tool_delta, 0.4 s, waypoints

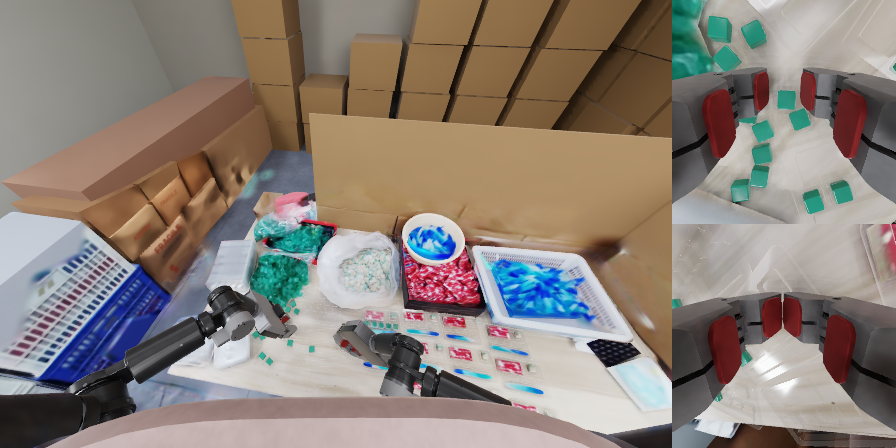R 24 925 265, -34 90 27, 70 44 -56, 11. L -179 928 328, 24 95 18, 59 1 -81, 38. Base. Camera 943, 0 73 69, 100 -1 0

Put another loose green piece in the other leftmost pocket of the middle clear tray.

R499504500500500500499 L499500503500500500488 B500500500
